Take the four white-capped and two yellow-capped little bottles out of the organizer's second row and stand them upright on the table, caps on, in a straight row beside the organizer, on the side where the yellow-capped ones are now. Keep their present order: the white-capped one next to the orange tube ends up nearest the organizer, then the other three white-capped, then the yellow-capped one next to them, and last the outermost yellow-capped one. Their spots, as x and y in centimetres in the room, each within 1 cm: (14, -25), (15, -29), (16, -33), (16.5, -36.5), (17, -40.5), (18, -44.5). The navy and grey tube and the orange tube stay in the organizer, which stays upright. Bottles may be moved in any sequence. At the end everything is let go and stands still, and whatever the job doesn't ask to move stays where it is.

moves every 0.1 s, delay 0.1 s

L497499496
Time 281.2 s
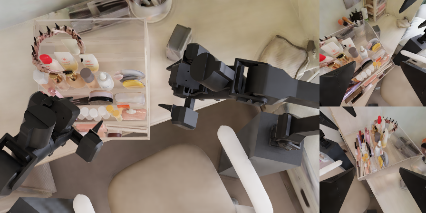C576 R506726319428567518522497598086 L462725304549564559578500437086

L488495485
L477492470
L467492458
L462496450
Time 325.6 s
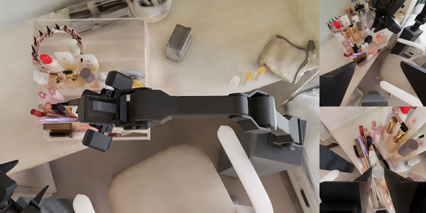C576 R464745310449582526534492594021 L433724267549562561578500437086

R508492497
R509493498
R510491496
R511490496
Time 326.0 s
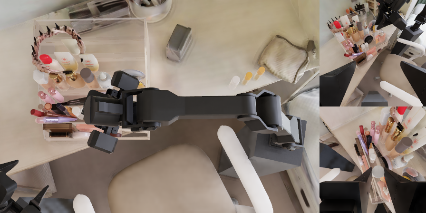C576 R467741309449582526534492594021 L433724267549562561578500437086

R511490496
R512491496
R512490497
R509492497
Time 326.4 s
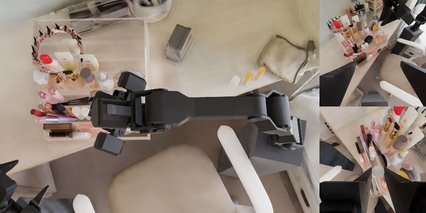C576 R471738307449582526534492594021 L433724267549562561578500437086

R504497498
hold
hold
hold
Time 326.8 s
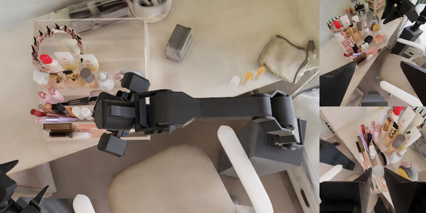C576 R473736306449582526534492594021 L433724267549562561578500437086

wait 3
R502500503
R507501510500499499500
R513502519500498498500
R521504528500498497500
R529506534500498496500
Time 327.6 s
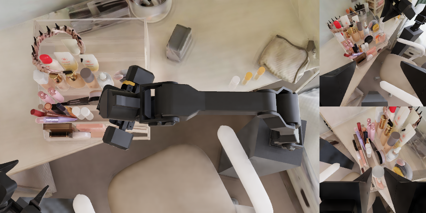C576 R477737312451583525533491594021 L433724267549562561578500437086

R537509537499497496500
R543511538499496496500
R549513537499496497500
R554516534499496497500
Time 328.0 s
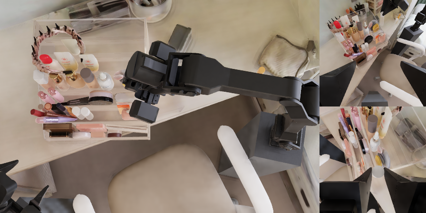C576 R493740327454586522529491595021 L433724267549562561578500437086

R557519528498495499500
R559523522498495499500
R558526515499495500500
R556527508499495501500
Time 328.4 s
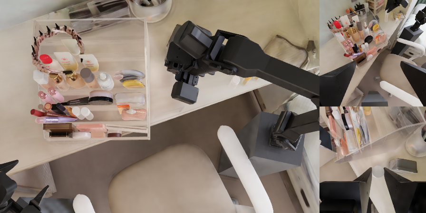C576 R517748338455587517524493597021 L433724267549562561578500437086

R552528503500496503500
R546528498500496503500
R539527495501497504500
R533526493501497504500
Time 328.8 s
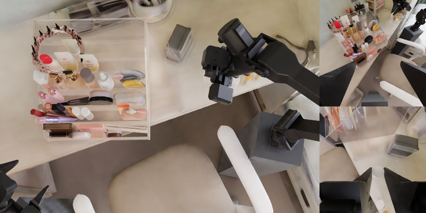C576 R537759339451586515519494598021 L433724267549562561578500437086

R527523493502497503500
R520519493502498503500
R513514494501498502500
R508509497
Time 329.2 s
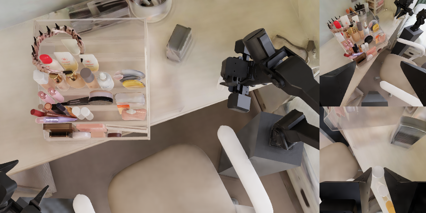C576 R547767336446583515516493598021 L433724267549562561578500437086

R503503499
hold
hold
hold
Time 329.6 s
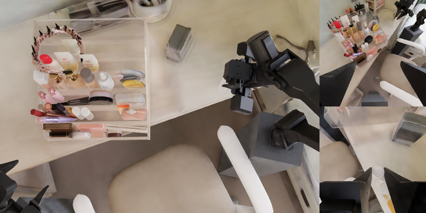C576 R549769335446583514515493599021 L433724267549562561578500437086

hold
R500505500
R500511501
R500514500
R500510500
R500506500
